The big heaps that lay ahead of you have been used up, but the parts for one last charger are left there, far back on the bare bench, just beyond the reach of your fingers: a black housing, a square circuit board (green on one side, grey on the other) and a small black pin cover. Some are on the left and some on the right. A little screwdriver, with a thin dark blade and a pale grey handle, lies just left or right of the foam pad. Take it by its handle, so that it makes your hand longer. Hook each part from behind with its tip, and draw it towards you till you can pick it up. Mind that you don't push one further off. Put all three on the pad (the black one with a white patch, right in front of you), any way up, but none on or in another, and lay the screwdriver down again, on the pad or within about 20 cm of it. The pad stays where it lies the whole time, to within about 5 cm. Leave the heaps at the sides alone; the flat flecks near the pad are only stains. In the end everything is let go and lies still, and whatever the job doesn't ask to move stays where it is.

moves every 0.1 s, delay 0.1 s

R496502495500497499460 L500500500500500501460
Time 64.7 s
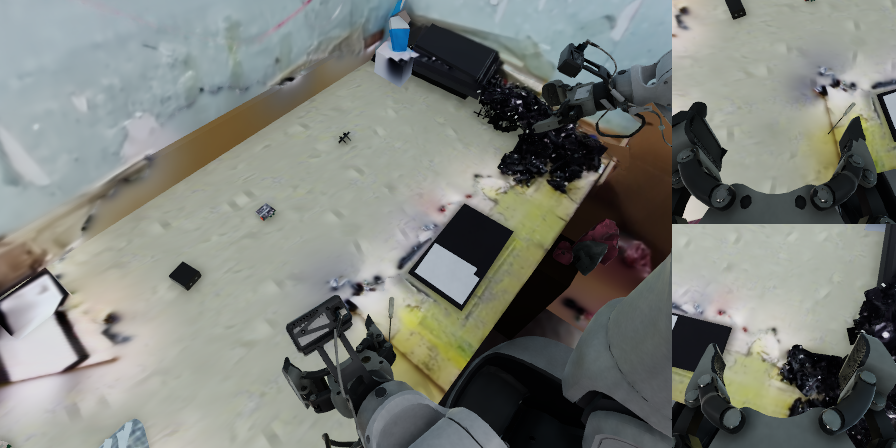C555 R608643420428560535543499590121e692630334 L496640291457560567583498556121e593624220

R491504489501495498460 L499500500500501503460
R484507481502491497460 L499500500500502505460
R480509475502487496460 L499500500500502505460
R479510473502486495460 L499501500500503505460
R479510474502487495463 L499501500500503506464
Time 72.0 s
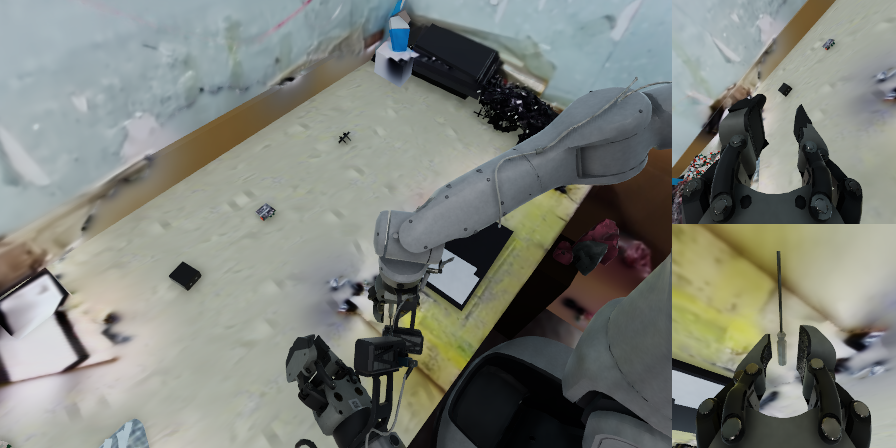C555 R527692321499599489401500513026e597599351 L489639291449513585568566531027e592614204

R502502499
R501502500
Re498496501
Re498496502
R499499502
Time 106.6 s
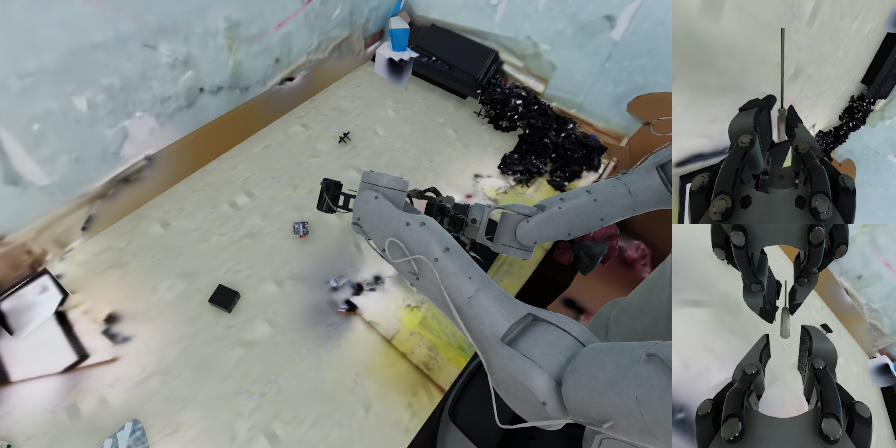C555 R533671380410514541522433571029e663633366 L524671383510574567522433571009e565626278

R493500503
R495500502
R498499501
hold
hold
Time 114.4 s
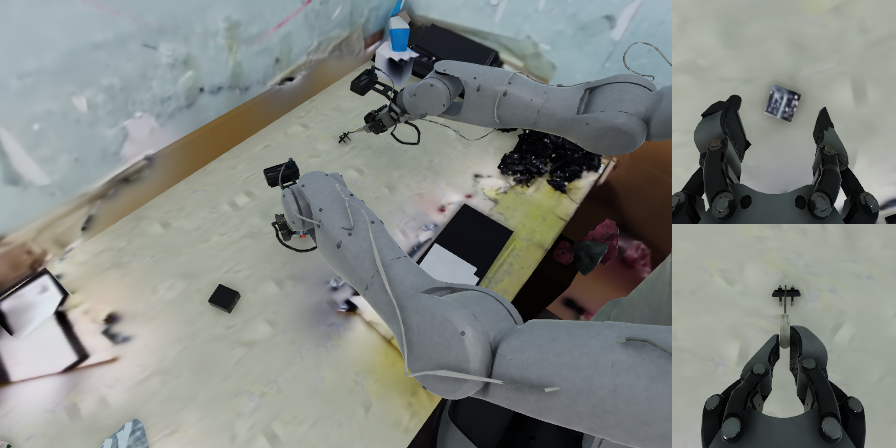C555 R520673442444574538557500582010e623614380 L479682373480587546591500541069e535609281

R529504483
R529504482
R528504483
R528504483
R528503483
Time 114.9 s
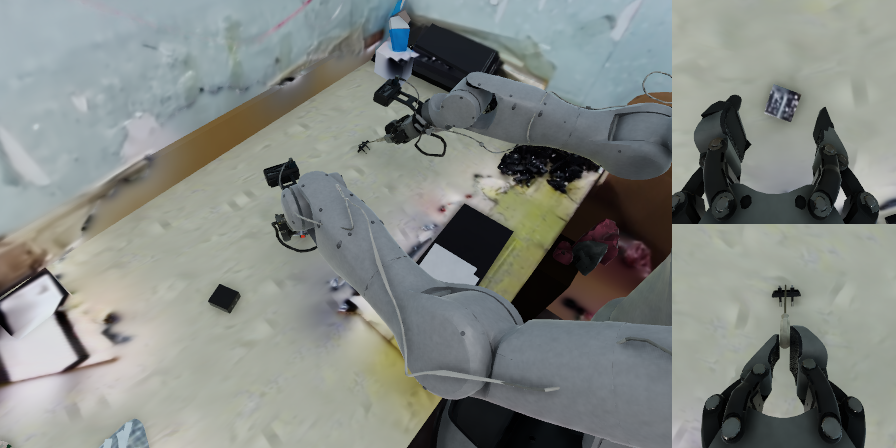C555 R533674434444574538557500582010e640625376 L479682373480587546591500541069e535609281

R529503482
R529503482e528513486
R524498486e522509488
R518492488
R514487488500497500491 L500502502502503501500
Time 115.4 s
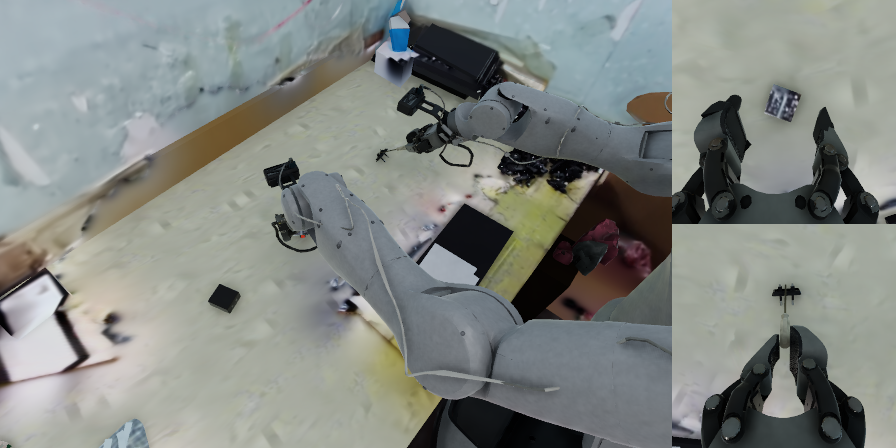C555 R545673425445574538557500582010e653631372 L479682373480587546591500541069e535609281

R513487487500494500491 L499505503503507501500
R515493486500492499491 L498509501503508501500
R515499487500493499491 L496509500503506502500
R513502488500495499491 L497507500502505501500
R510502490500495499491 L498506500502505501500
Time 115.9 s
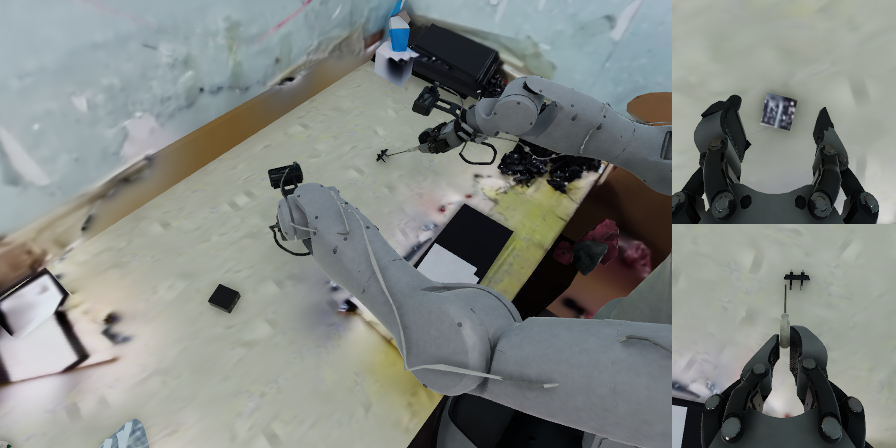C555 R551668419441574532548500588010e662631372 L480686375484583553596499529069e534608282

R508501492500496500491 L497504501502504501500
R508501495500497500491 L499505501
R507502495 L499504500
R506501495501498500491 L500504501
R505501494501497500491 L499505500
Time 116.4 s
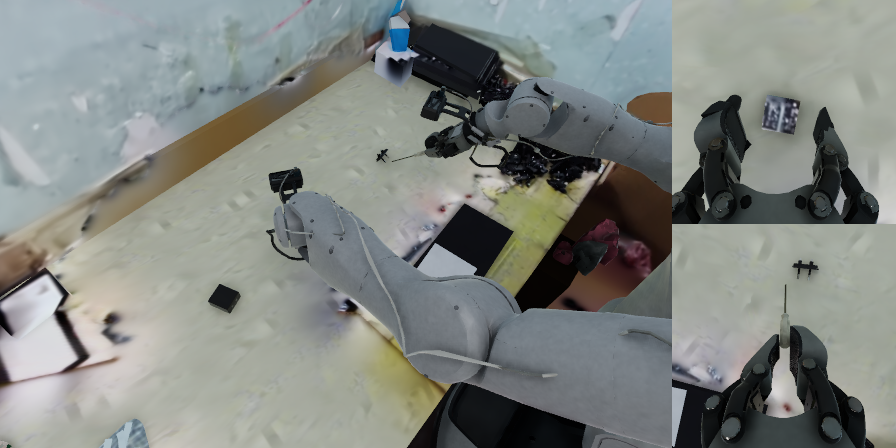C555 R554668415439574528542500591010e666631372 L479688375486582556597500525069e534606284

R505502495 L499505500
R505502496500498499491 L499503500500501500500
R503501498
R502501500
hold
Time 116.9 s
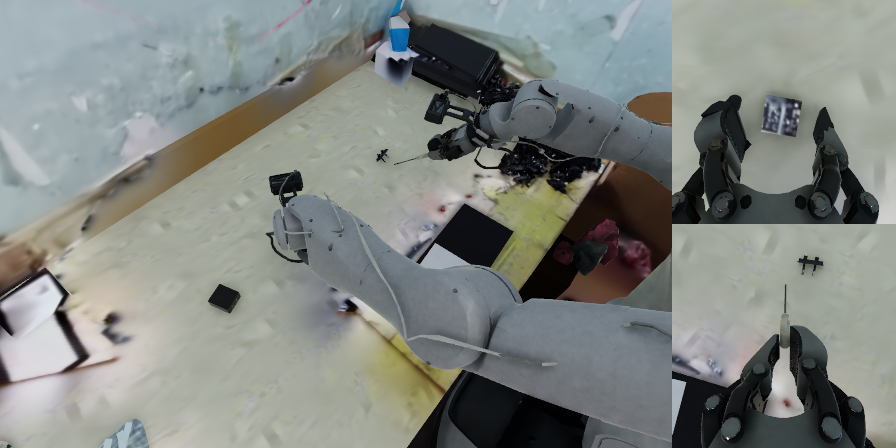C555 R555668413438574526539500592010e669631372 L479690375487582556597500524069e534604286

hold
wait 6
R504500494500498500491 L500500500500500500460
R508501489500495500491 L500500500500500500460
R513509485500493500491 L500500500500500500460
R515515484500491500491 L500500500500500500462
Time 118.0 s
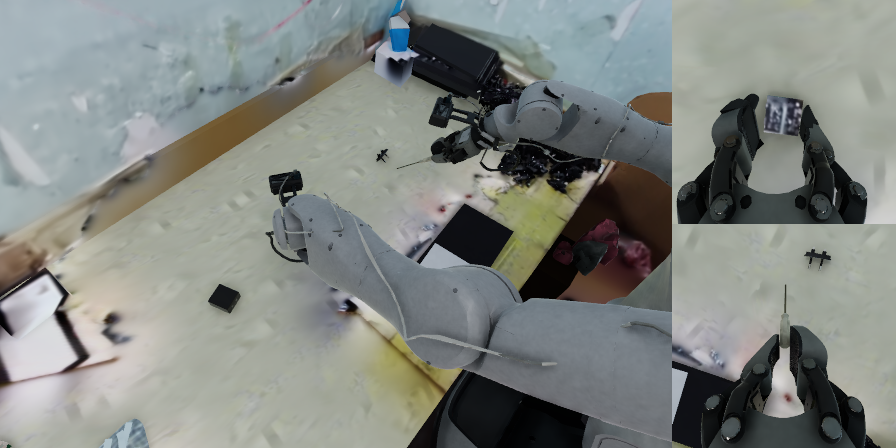C555 R558669410437574523534500594010e672630371 L479690375487582556597500524039e534605285

R516520484500492499491 L501491498500500500462
R514521487500494499491 L502482495500500500462
R510516491499496499491 L506476492
R507511496499499498491 L512476490
R504507499500500497491 L522485493501498500490
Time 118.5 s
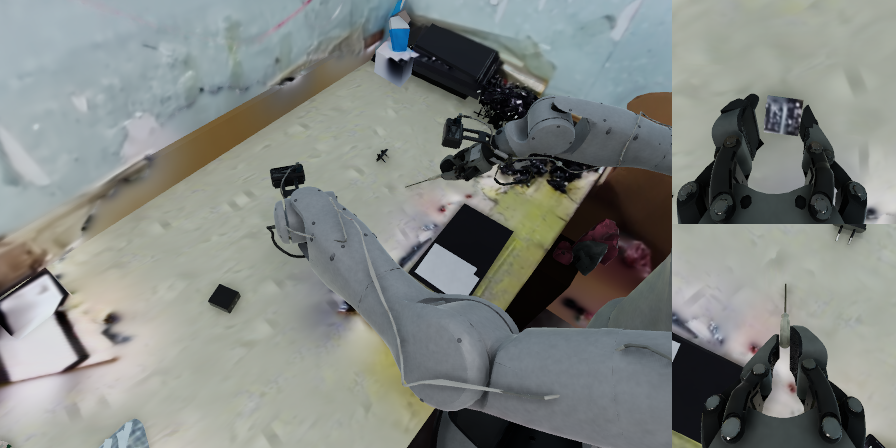C555 R564676404435575516524500597010e680629370 L481682373487582555597500523039e534610277

R505508499499500497491 L529495494
R505508499499500497491 L535501494501498499490
R504507499 L533501494
R504507499500500497491 L533501494500498500490
R504507499499500497491 L533501494
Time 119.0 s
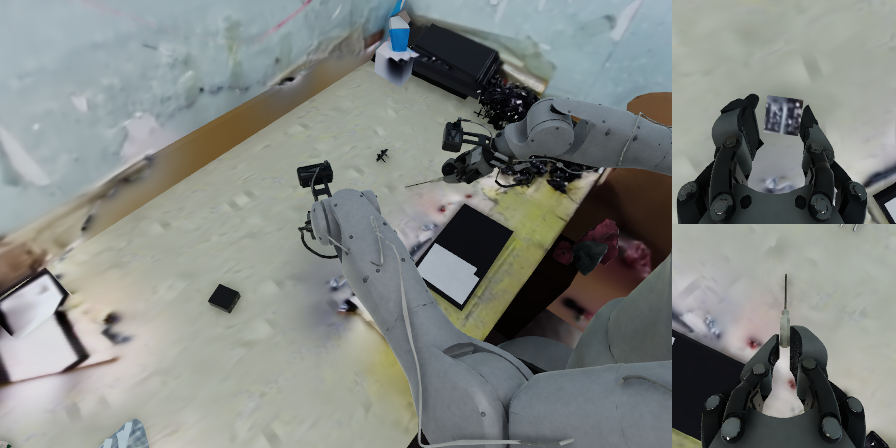C555 R565679403438577515523500597010e680629370 L496679371484582556596500527039e540619265

R504507500499500497491 L535502495500499499490
R504507500500500497491 L533502494500498499490
R504507500500500497491 L533501494
R504507500 L535501494499499500490
R504506500499500497491 L535501495499498500490e521511491
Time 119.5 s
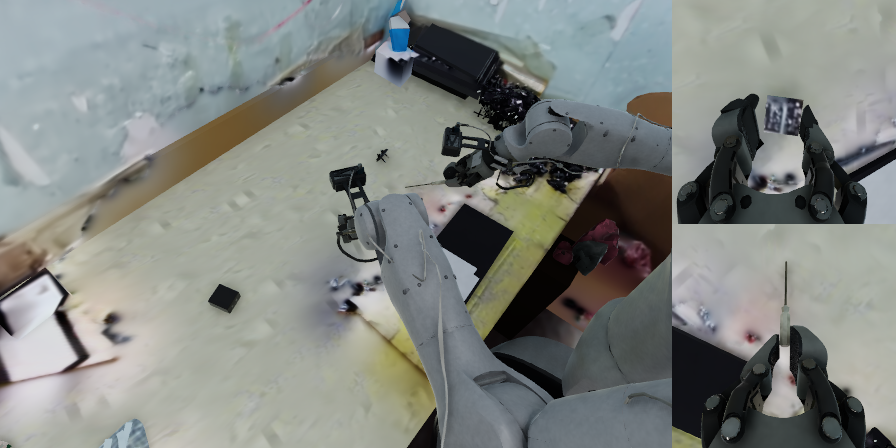C555 R567682403441580514523500597010e679629370 L512679369482582555595500530039e547624259

R504507499499500497491 L536501496e522511492
R503506499500500497491 L536501496501498499490
R504507499500500497491 L534501495
R503507499499501497491 L536501495500499499490
R504507500 L535500495500498499490
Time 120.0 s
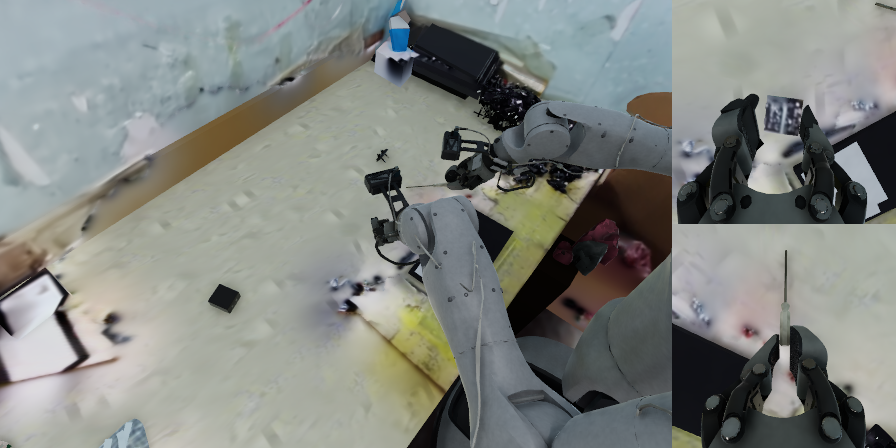C555 R569685403445582513523500597010e679629371 L530679367480581555594501533039e556629255

R503506500499500498491 L535500495
R503506499499500497491 L536501495500498499490
R504506499499500497491 L535501495
R503506499500500498491 L536501495499499499490
R503507499500500497491 L535501495499498499490
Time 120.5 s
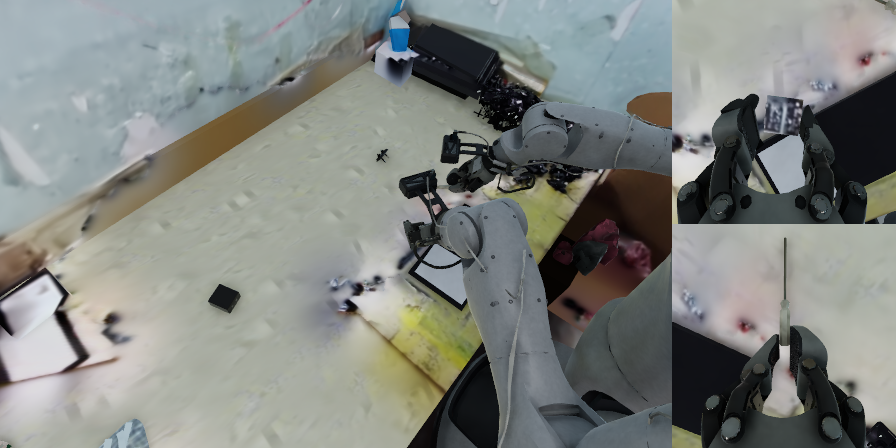C555 R571687402448585512523500597010e678629371 L547679365479582554593500536039e564631252

R504507499499500497491 L536500495
R503506499 L535501495500499499490
R503505499500500498491 L531501495e521503496
R502504499 L522501497500499500490e517502498
R502505499499500498491 L515507497
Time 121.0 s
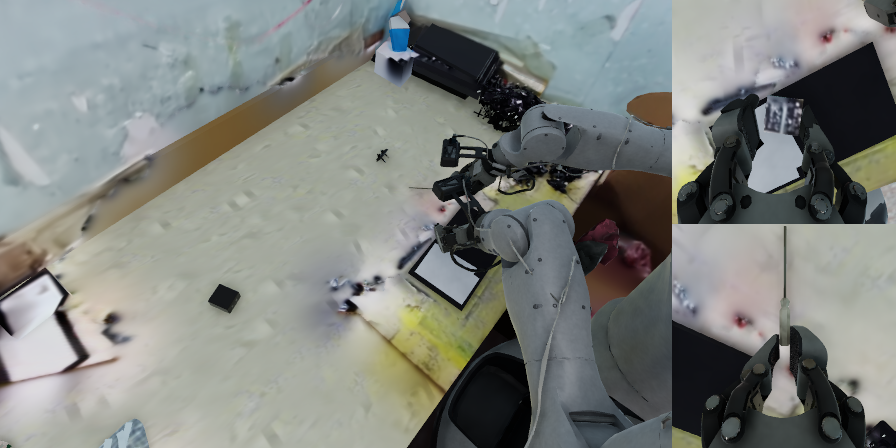C555 R572689402451586512523500597010e678629371 L562679363477582553592500538039e573633251

R502504500 L511511497
R501503500 L509513497
R501503499500500498491 L508510498
R501503499 L505507498
R500502499 L503506498
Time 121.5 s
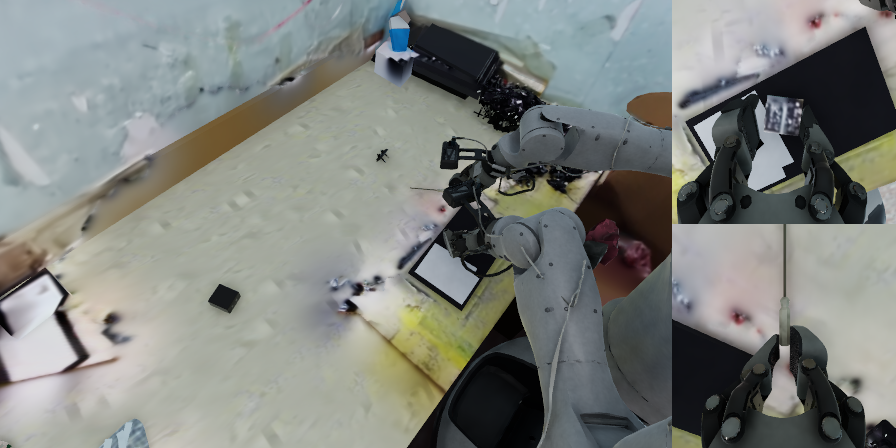C555 R573691402453588511523500597010e678629371 L567683363477582553592500539039e576633250

L502506499
R500502500 L503507499
R500502500 L503506499
R501502500 L503506498
R501502500 L502506498
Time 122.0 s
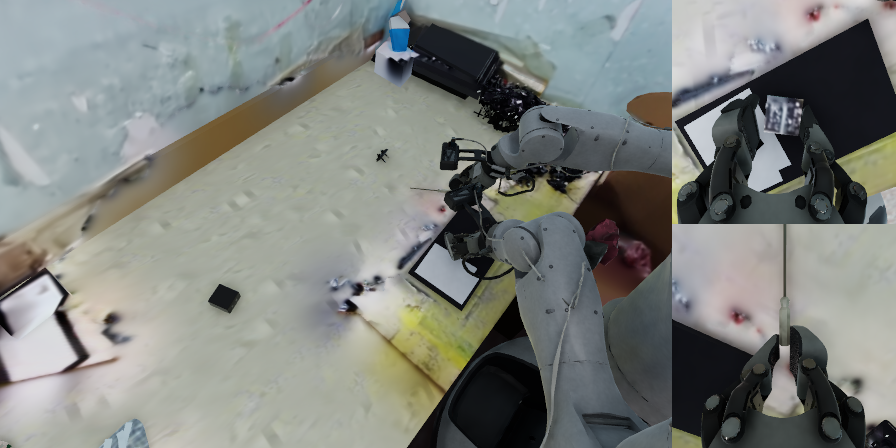C555 R574691402454588511523500597010e678629371 L568686362477581553592501539039e577633250

Re498502496 L502504499
Re498502496 L501502499
hold
hold
hold
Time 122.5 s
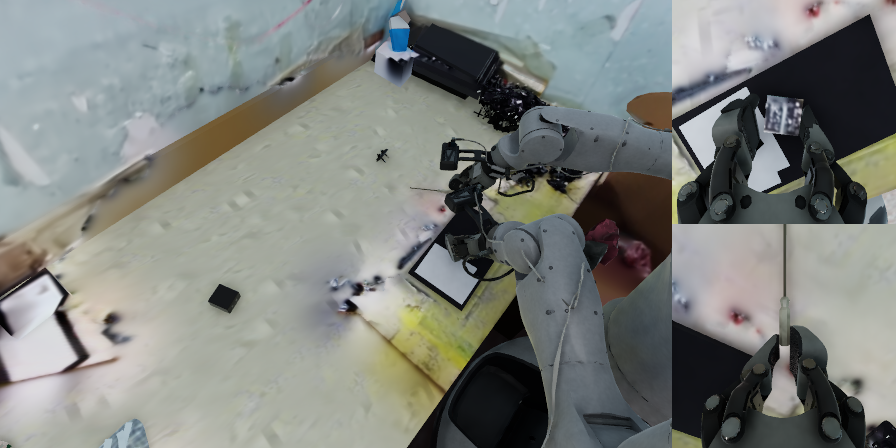C555 R574691402454588511523500597010e677630370 L569687362477582553592501539039e577633250

R500501499499500499540 L500501499500499499516
R500501499499500499540 L500500499500499499516
R499499501500500500540 L500500500500499500513
R500499502501500500529
R499499501500500500515
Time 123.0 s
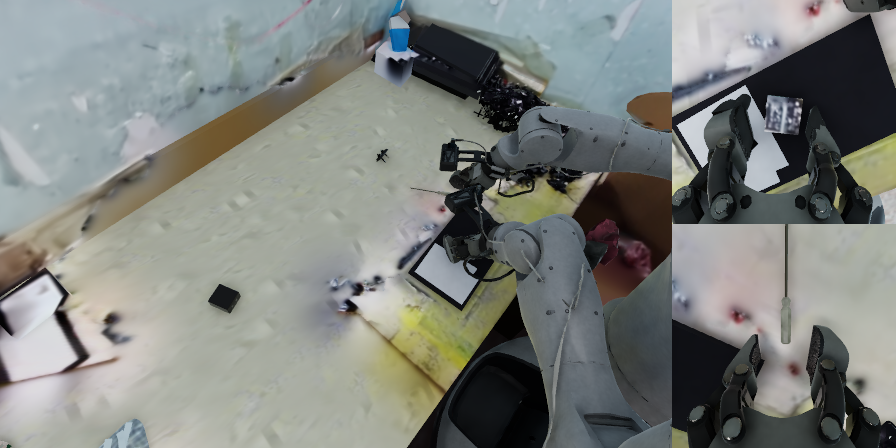C555 R574692402454588511523500597055e677630370 L569687362477582553592500540053e577633250

R499499500500500500506
hold
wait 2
R500490500 L500490499
R500481500 L499481499
R496477503500501501500 L491477499500499500500
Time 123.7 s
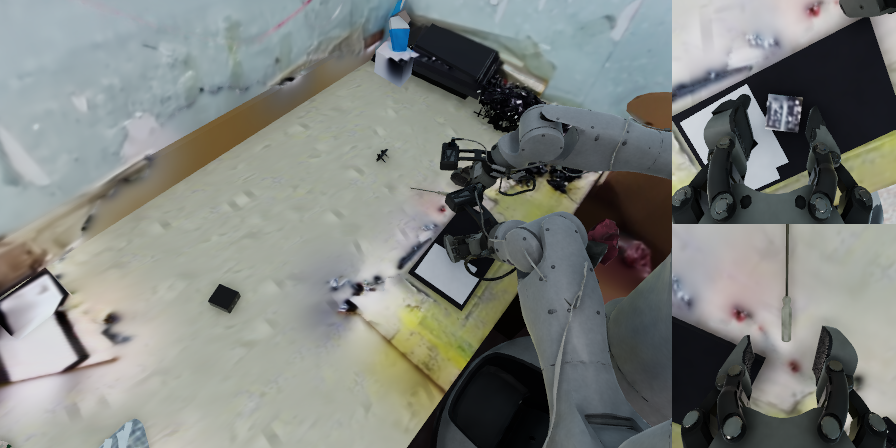C555 R574690401455589511523500597065e677630371 L569685362477582552592500540053e577633250

R494478506 L483480497500498500500
R491487508500502501500 L471488495501496500500
R489495510501503501500 L466496493500495500500
R489500510500503500500 L464500492499494500500
R488500508 L465499493500494500500
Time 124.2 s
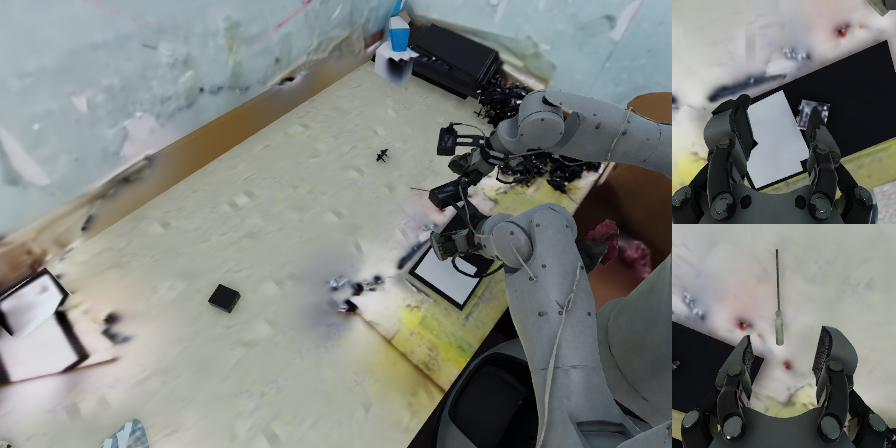C555 R570683405454588513526500596065e674629372 L558679359474582550589499546053e573633248

R488500509500502500500 L465500492500495500500
R488500509500503500500 L465500492500495500500
R488500509 L464499492500495500500
R488500508500502500500 L464500492499495500500
R488500509500503500500 L464500492499494500500e496499501
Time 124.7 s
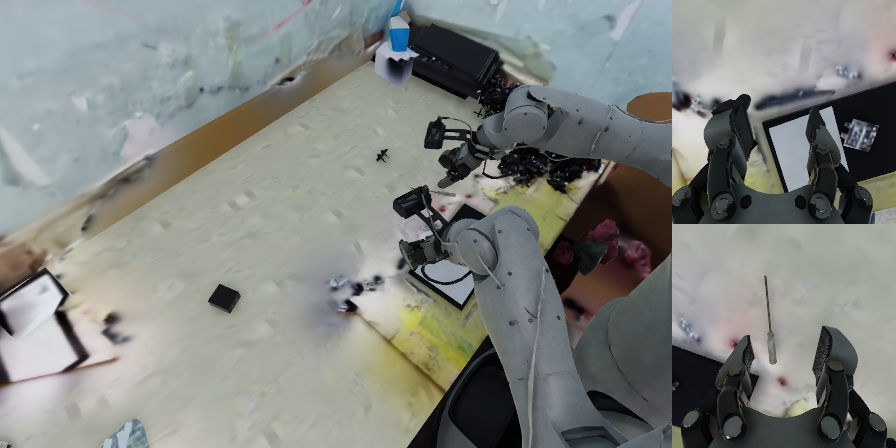C555 R565683409455588514530500595065e667630374 L541680355470583547584499555053e569632247

R488500508 L465500492500494500500e497500501
R488500509500502500500 L465500492500495499500
R488500509500503500500 L465501492499495499500
R488500508 L463500491499494500500
R488500508500502500500 L465500492500495500500
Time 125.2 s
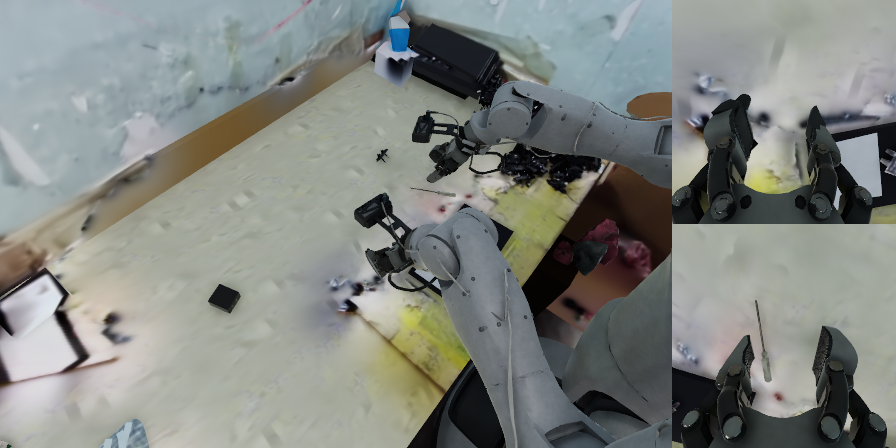C555 R559683414456588516535500594065e660629375 L523680350466584543578499563053e566631247

R488500509500503500500 L465500492500495500500
R487499509 L464499491500494500500
R487499509500502501500 L464499492500495500500
R488499509500503501500 L464500492499495500500
R488500508 L464499492499494500500
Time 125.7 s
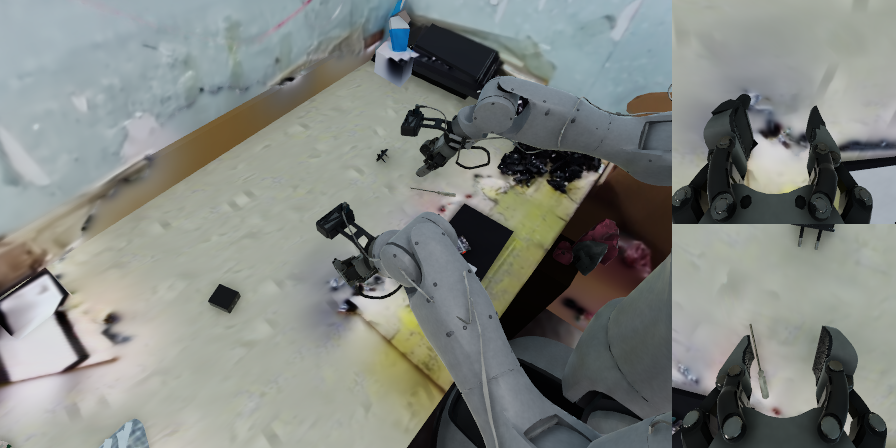C555 R553683419457588518539500592065e653628376 L506681346463584539571499570053e560630249

R487500509500502500500 L465499492500495500500
R488500509500502500500 L465500492500495500500
R488499508500503500500 L464500491500494500500e491497510
R488500509 L464499492500495500500
R487499508500502501500 L465499493500495500500
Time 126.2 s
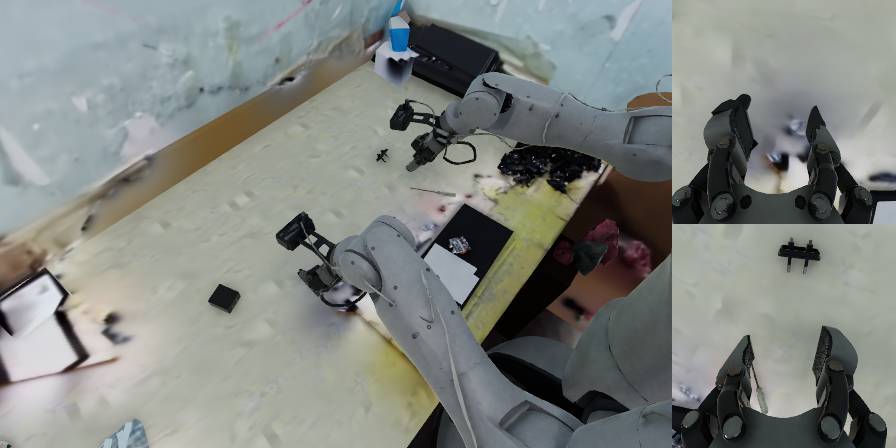C555 R548683423458589520543500590065e646626378 L488682341460585534563499577053e555628252

R488499509500502501500 L465498493500494500500
R488500509500503500500 L464498492500494500500
R488500509 L464498493500495500500
R487499508500502500500 L464499492499495500500
R487499509500502500500 L464499492500495499500
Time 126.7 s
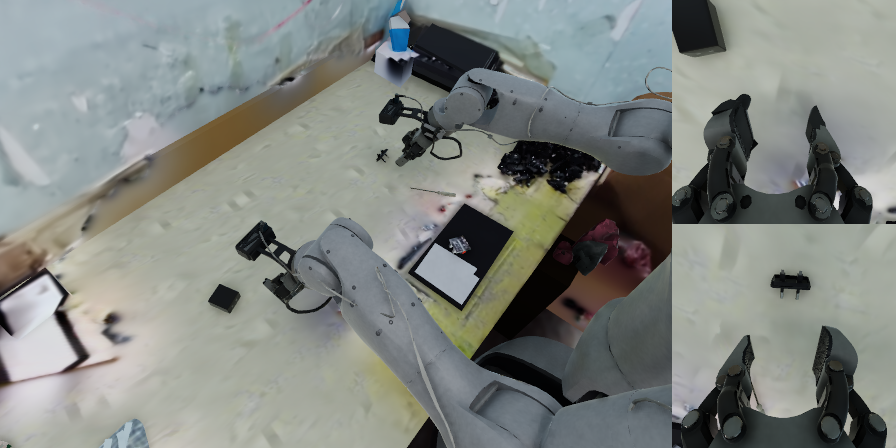C555 R542683428459588522547500588065e639623379 L471682337457586529555500583053e548625257

R487500509500503500500 L465498493500495499500
R488500508 L464498492500494500500
R489499507500502501500 L467498494500495500500
R492499505 L479498495500497500500
R494500504 L483497497500498500500
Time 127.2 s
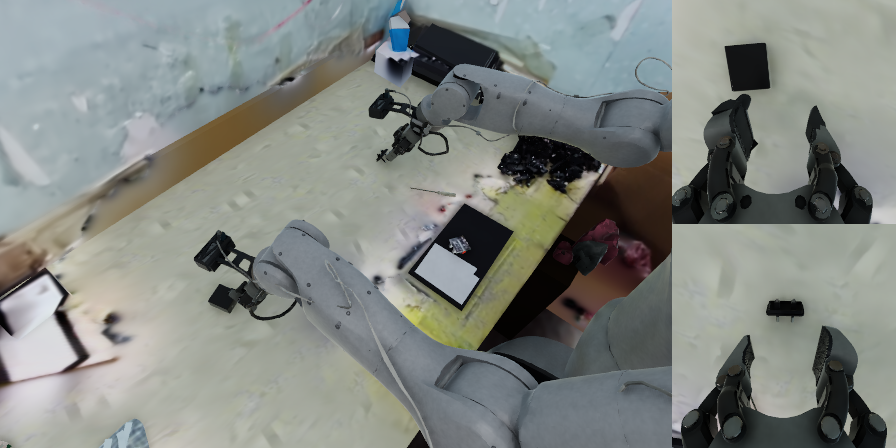C555 R537683432459588524550500587065e631619380 L455682332456586524547500588053e540620263

R494500504500501500500 L483499497500498500500
R494500504 L482498497500497500500
R494499503500501500500 L486498498
R496500502 L489498499501499500500
R496500502 L491498499
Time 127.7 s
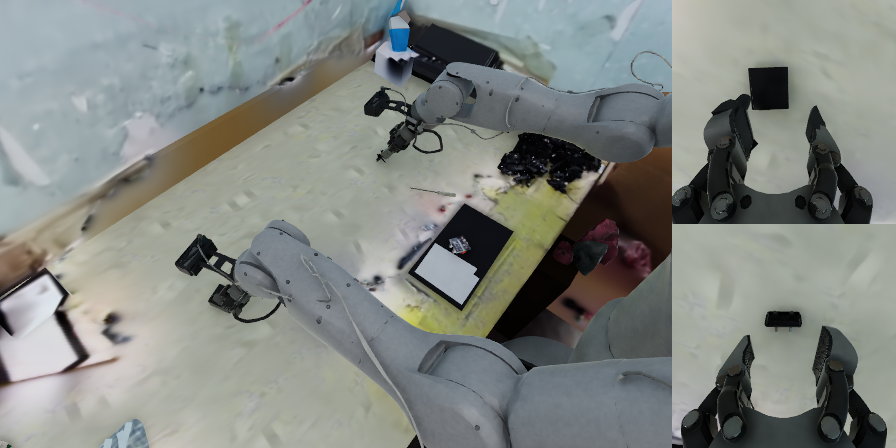C555 R534683434460588524552500586065e628617381 L448683331455587522544500590053e536616267

R497500502 L492498499500499500500
R498500501500501500500 L492498499
R497500501 L492498499501499500500
R497500501 L493498499
R498500501 L494498500500499500500
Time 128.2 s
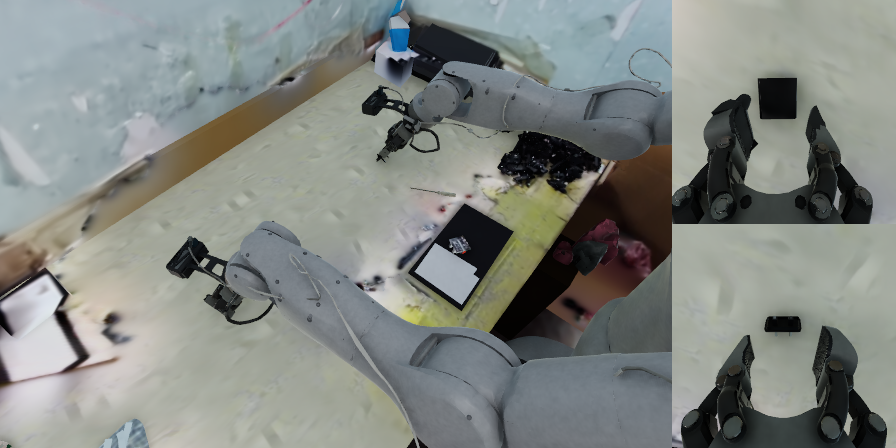C555 R533683435460588525553500585065e626616381 L444683330455587521542500591053e534614268

L496498500
L498498501
L499498501
L499498501
L499498501
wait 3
R497503501 L496503501500500500513
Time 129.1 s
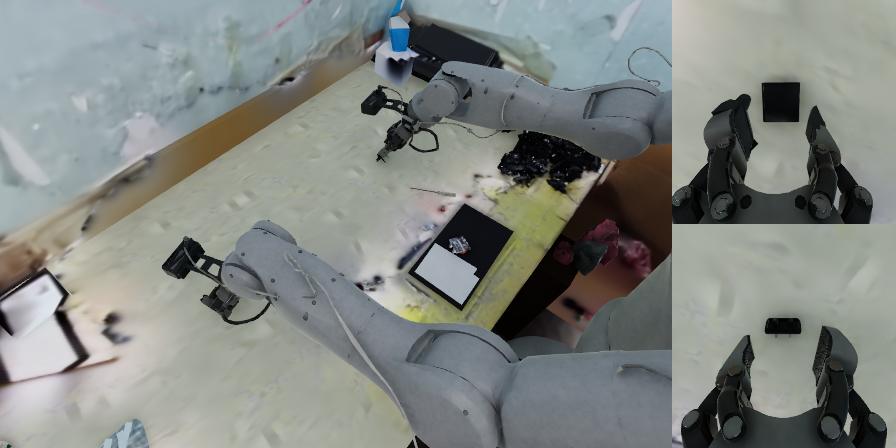C555 R533683435460588525553500585065e625615381 L443682330455587520541500591053e533613269

R495507502 L493506502500500500513
R497510501 L496510502500500500508
R499511500 L498511502
R499510500500501500500 L500511501
R499508500 L500509501
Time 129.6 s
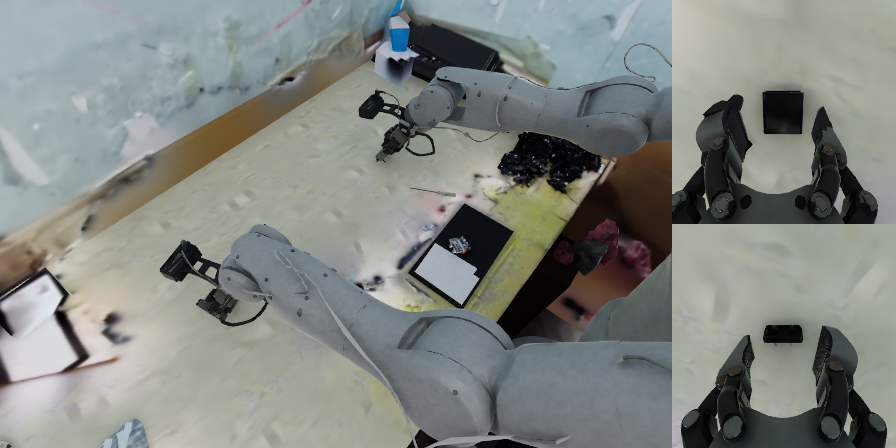C555 R532687436460588525553500585065e622613380 L441686330454586520540500591066e532610272

R499506500 L500507501
R500505500 L501506501
R500505499 L501506501
R500505499 L502507501
R500506500 L502506501
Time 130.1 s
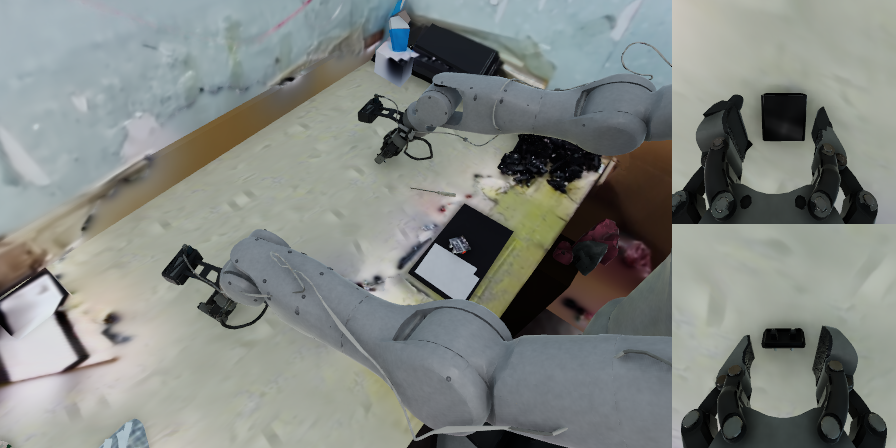C555 R531690436460588525553500585065e621612380 L440689330454586520540501591066e531608274

R500503500 L501504502
L501502502
hold
hold
hold
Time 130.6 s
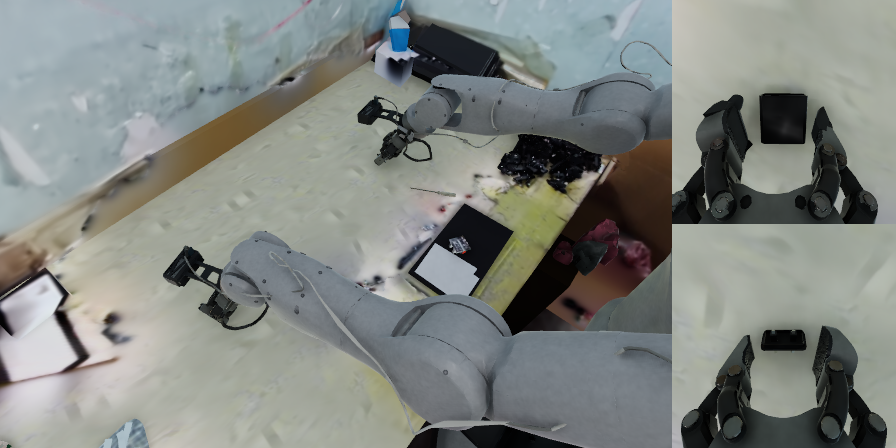C555 R531691436460588525553500585065e620611380 L440690330454587520541500591066e531608275

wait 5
R501501500500500500460 L500500500500500500460
R501501500500500500460 L500500500500500500460
R500501500500500500460 L500500500500500500460
R500500500500500500460 L500500500500500500460
R501500500500500499460 L500500500500500500460
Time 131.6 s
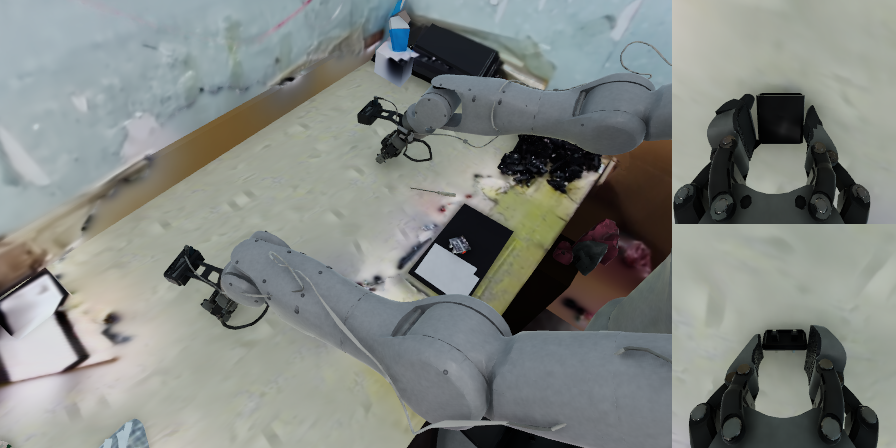C555 R531691436460588525553500585045e620612380 L440690330454587520541500591047e531608275

R500500500500500500460 L500500500500500500460
hold
hold
R502491499 L503490498
R505481497 L505481497
R508475494 L510476496
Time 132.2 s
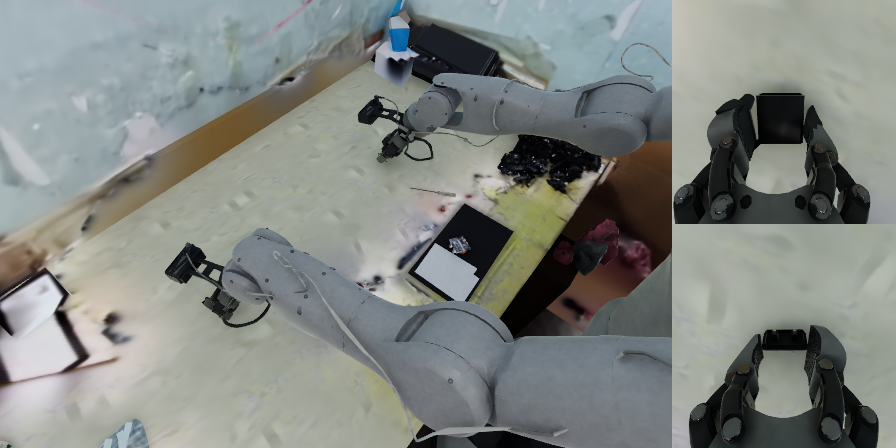C555 R532689435460588525553500585045e622613380 L442688331455587521541500591047e532610273

R511475491 L517475497500501501490
R513486487 L525485500500503501490
R514495485 L530496501
R516501483 L534502502500503500490
R515501484 L534501503500504500490
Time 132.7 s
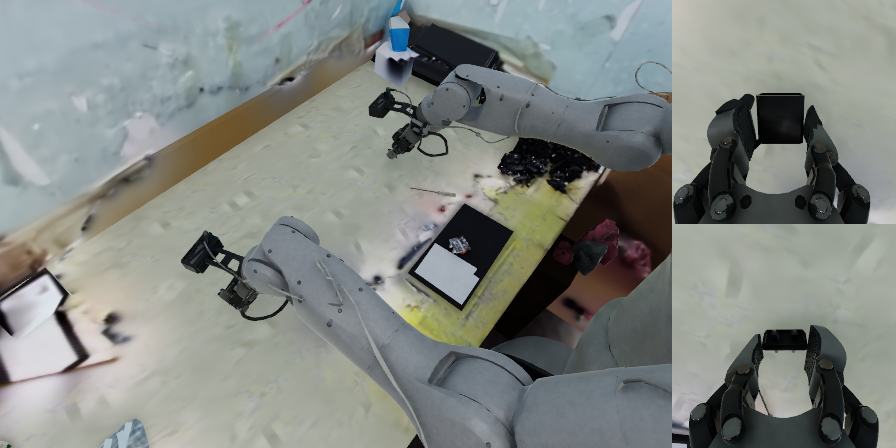C555 R538681429460588525553500585045e633621378 L453680331455586523544500590047e539619263

R514500483 L534501503499503500490
R515500483 L534501504499503500490
R515500483 L534501504500503500490
R515501483 L534501503500503500490
R514500483 L535501504500503500490
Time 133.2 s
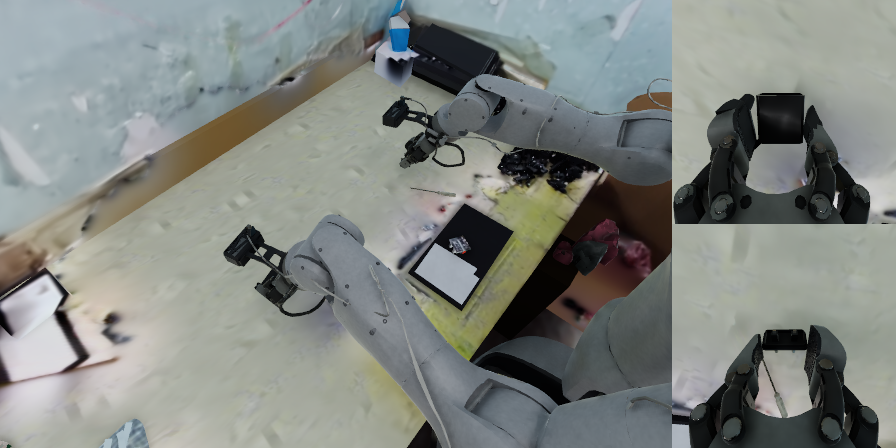C555 R545681421460588525553500585045e643627375 L471680334456586525550500587047e548625256

R514500483 L534500504500503500490
R514500483 L534500504500503500490
R515501482 L534500504500503500490
R515501482 L535501504500504500490
R515500482 L534501504499504500490
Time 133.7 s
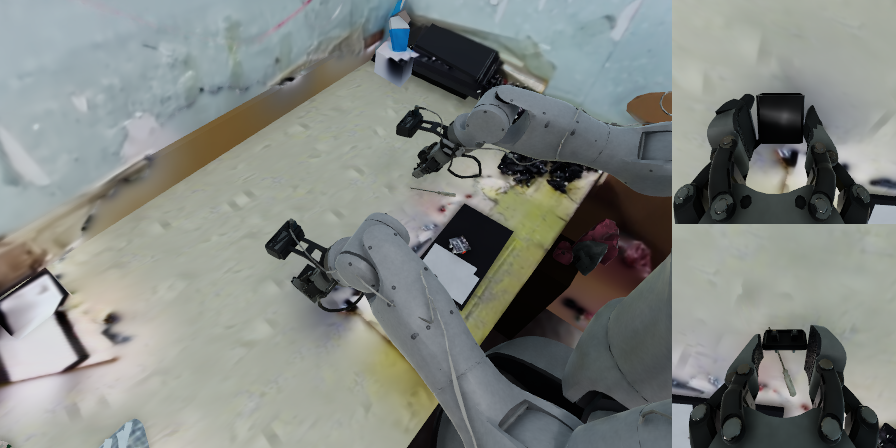C555 R552681412460588525553500585045e652631371 L488680336458586528555500583047e556629251

R515500483 L534501503499503500490
R514500483 L534500504500503500490
R514500482 L535500504500503499490
R514500482 L535500504500503499490
R515501482 L534500504500503500490
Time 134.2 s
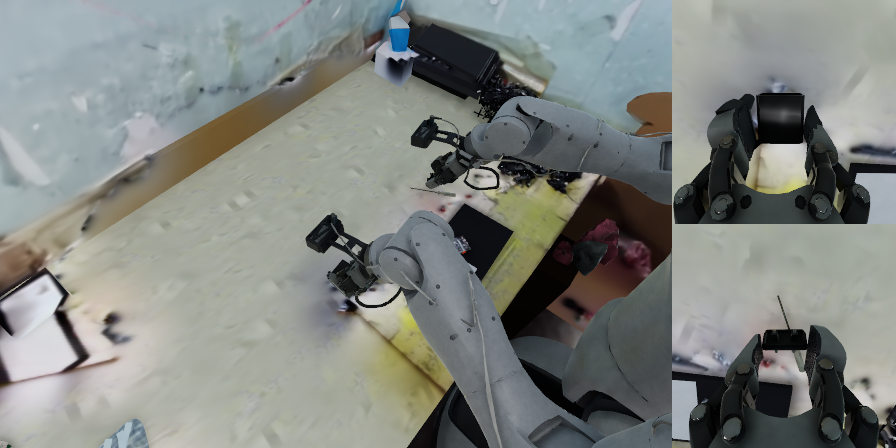C555 R559681404460588525553500584045e660633368 L506680339460586530560500580047e563631248

R515500482 L534501504500503500490
R515500482 L535500505500503500490
R514500482e517499499 L535500504500503500490
R515500482e517498500 L535500504500503500490
R515500483 L534500504500503499490
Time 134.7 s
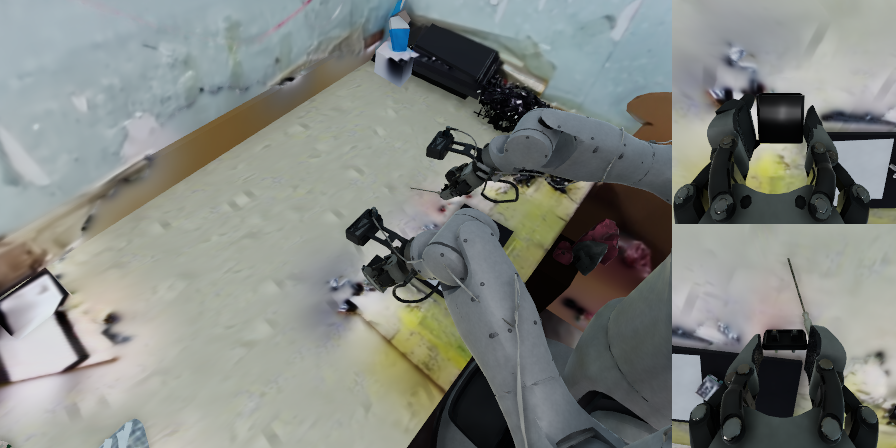C555 R566681395460588525554500584045e668633365 L523680342461586533565500576047e570632245

R515500483 L535500505500503499490
R514500482 L534500504500503500490e519502499
R514500482 L535500504500504500490e520501499
R514500482 L535500504500504499490
R514500482 L534501504500503500490
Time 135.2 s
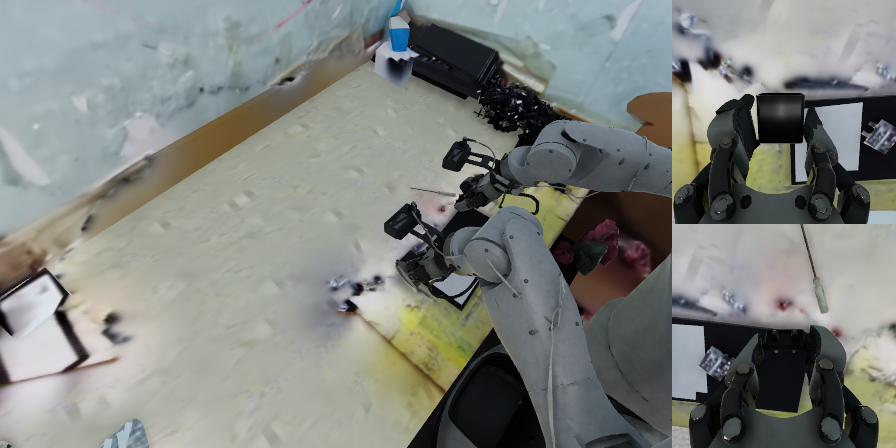C555 R573681386460588525554500584045e676633362 L540680344464586536570500571047e578633245

R513500484 L530501504500502500490
R509500489e510496503 L521501503
R506506492e507497503 L513506501
R505510494 L510510500499500500490
R506511493 L509512499
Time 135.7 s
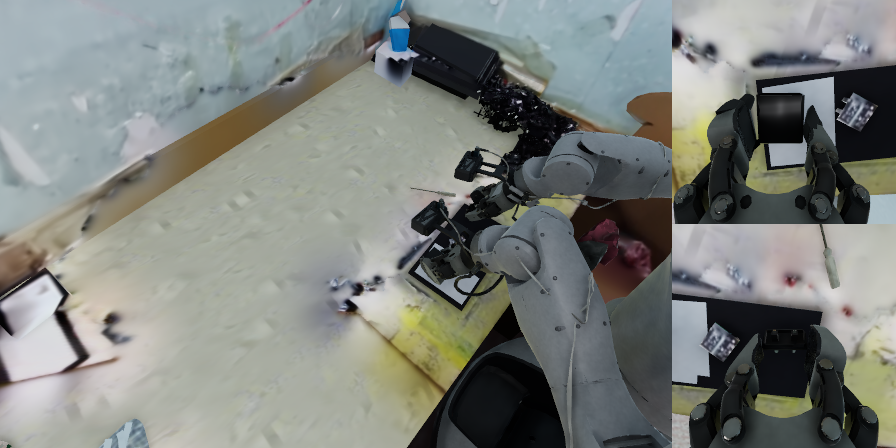C555 R578682381459588526553500585045e682632361 L552681346465586537572500569047e583633245

R506509494 L506509500e513499500
R504506496 L505506500e512499500
R502506498 L503506499
R502506498 L500506499
R502506497 L500506498
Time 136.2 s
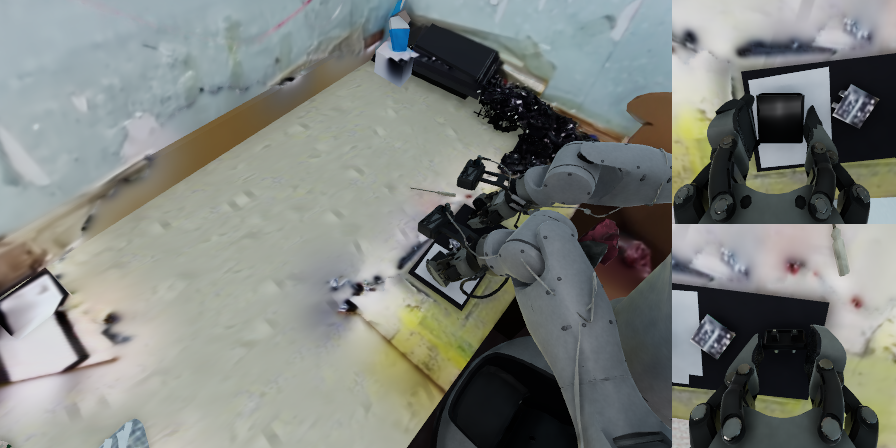C555 R580686379460588526553500585045e684631359 L555685347466587536573500569047e586632245

R502506497 L501506499
R501506497 L501506499
R501505497 L501506499
R500503498 L500503499
hold
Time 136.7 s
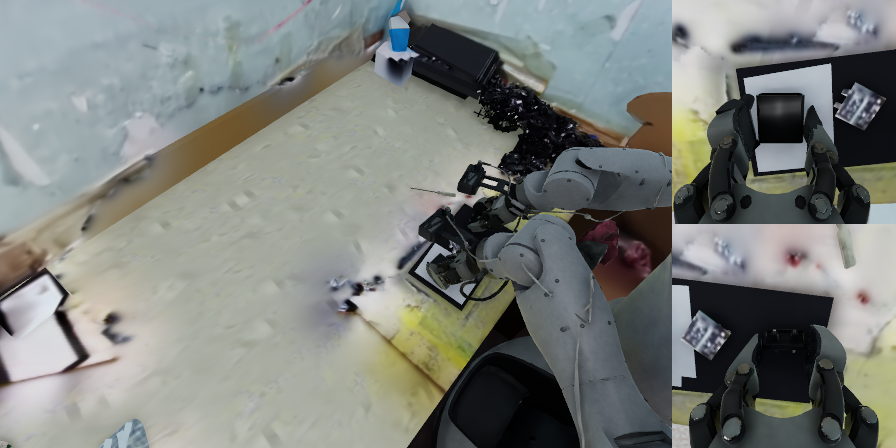C555 R581688378460588526553500585045e685631359 L556687347466587536573500569047e587632245

hold
hold
hold
hold
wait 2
R500500500500500500516 L500500500500501500516
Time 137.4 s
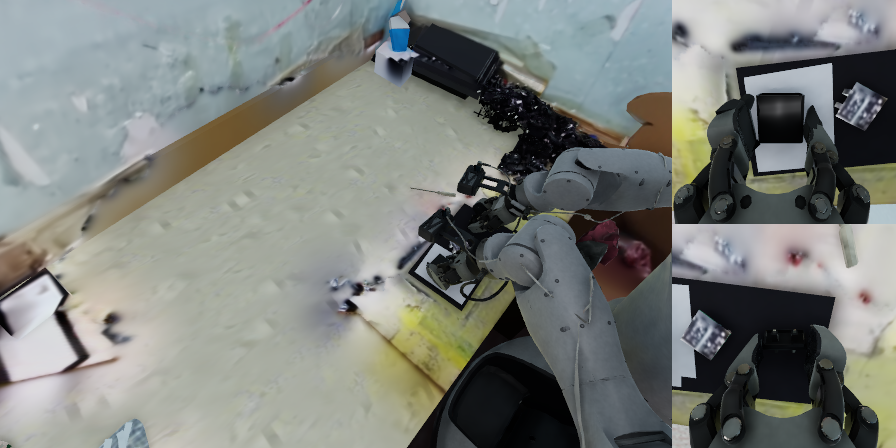C555 R581689378460588525553500585045e685631358 L556687347465587536572500569047e587632245

R500500500500500500516 L500500500500501500516
R500500500500500500513 L500500500500500500513
hold
hold
hold
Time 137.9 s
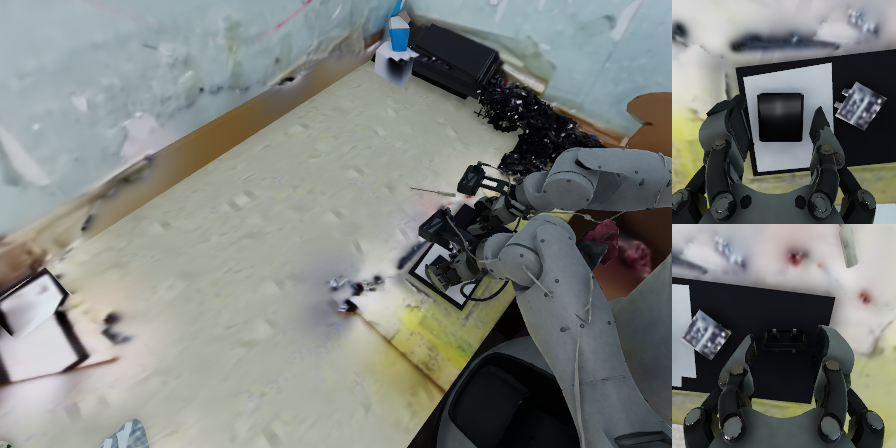C555 R581689378460588525553500585059e685631359 L556687347466587536572500569062e587632245

hold
R500492500 L499492500
R500484500 L500484500
R500472505501500502500 L496473500502500502500
R501464510503500503500 L493466499504501503500
R503463518505501506500 L486465496506501505500
R503465522506501509500 L482467494508500507500e504497483
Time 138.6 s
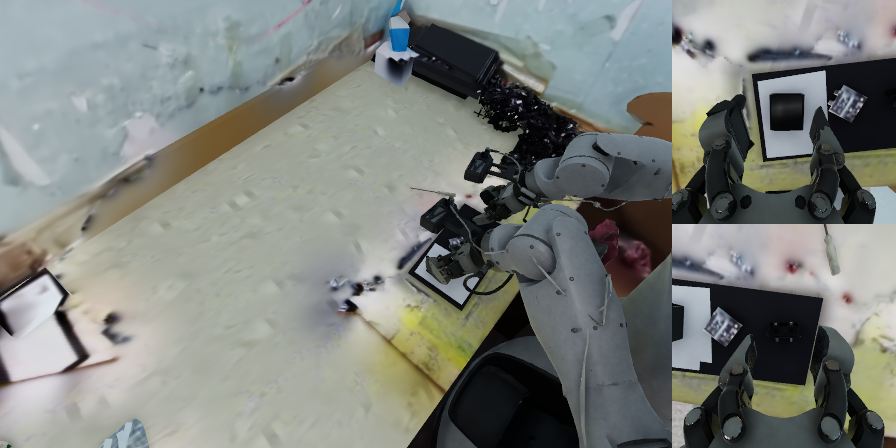C555 R581677379457586526553500585059e686630361 L554676346463584539573500569062e586632243

R506474519505500507500 L485475494507500506500e507497485
R506482513504500505500 L489482494504500504500
R504491508502500503500 L493491497502500503500
R502498503 L497497499
hold
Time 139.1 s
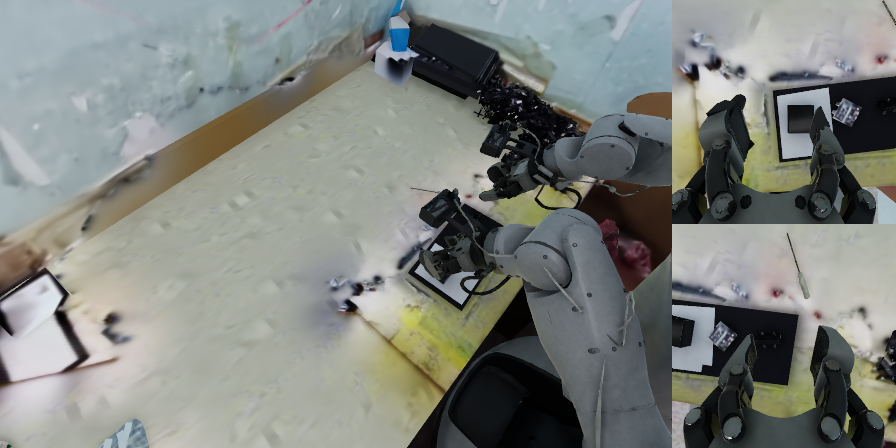C555 R582667386449580531553501585059e693626363 L548666344457578546573500568062e586631238

hold
hold
hold
hold
hold
